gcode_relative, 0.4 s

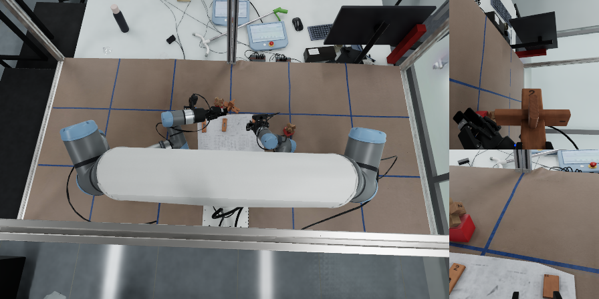R 482 -154 120, 66 18 -73, 22 -97 -5, 38. L 441 21 337, 27 -93 -25, -2 -26 97, 28. Camera -181 -4 1635, 30 1 -95, 3 -100 -1

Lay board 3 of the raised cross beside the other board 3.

T1 G91 G1 X-22.0 Y21.1 Z108.0 A4.9 B-5.0 C20.2 S38.1
T2 G91 G1 X0.0 Y-0.1 Z0.3 A0.0 B0.0 C0.0 S0.4
